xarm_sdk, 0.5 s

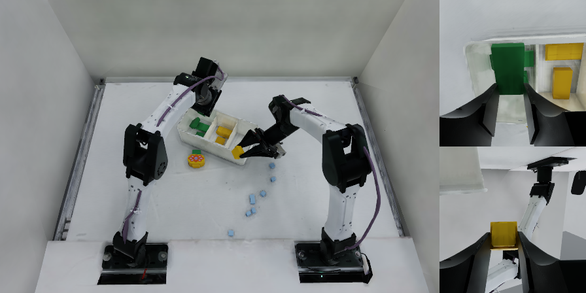R 302 -36 148, -29 76 -58, -94 -35 1, 31. L 488 95 133, 50 -12 -86, -46 -87 -14, 31. Camera -173 42 969, 52 -1 -86, -1 -100 0
right.set_servo_cartesian([301.6, -36.4, 147.9, 179.1, 54.5, -70.0])
right.set_gripper_position(281)
left.set_servo_cartesian([487.8, 95.4, 132.9, -170.6, -29.4, -32.6])
left.set_gripper_position(276)

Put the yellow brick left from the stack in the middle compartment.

right.set_gripper_position(0)
left.set_servo_cartesian([470.6, 118.3, 79.0, -169.7, -22.4, -30.0])
left.set_gripper_position(0)
